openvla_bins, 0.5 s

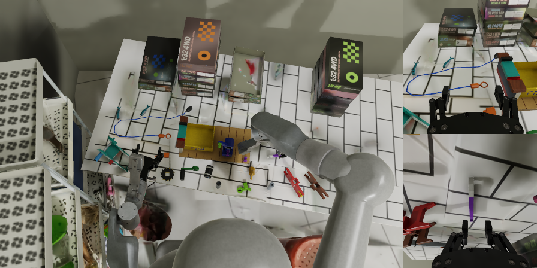R 311 60 1258, 42 30 86, -9 -93 37, 26. L -186 55 1175, 14 -78 61, 99 14 -4, 69. Camera 1236, 2 -38 -93

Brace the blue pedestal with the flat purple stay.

132 134 133 128 129 126 97 128 128 128 128 128 128 255
